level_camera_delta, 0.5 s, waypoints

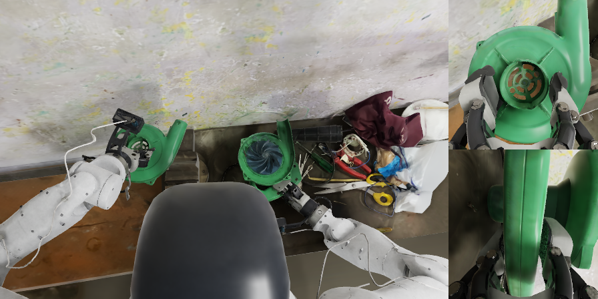R 157 1138 358, -73 11 68, -6 -99 9, 39. L -242 921 396, 17 72 67, 93 11 -35, 64. Camera 1208, -1 92 39, 100 1 0

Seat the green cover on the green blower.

R499446497472521509462 L500500500500500500459
